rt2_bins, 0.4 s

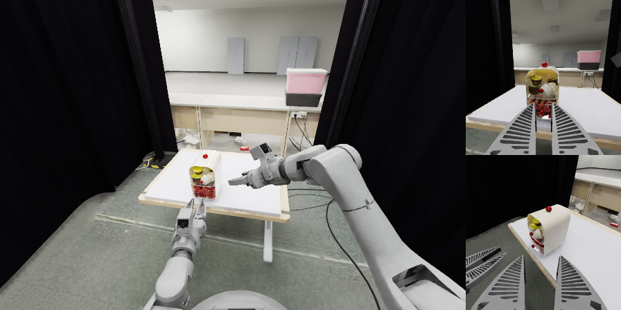R 468 7 242, 60 54 -59, 67 -74 0, 64. L 438 168 150, 99 0 -10, 0 -100 0, 29. Base. Camera -119 27 684, 87 0 -50, 0 -100 0

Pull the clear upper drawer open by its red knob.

0 128 128 128 128 128 128 116 128 128 128 128 128 128 191 143 121 131
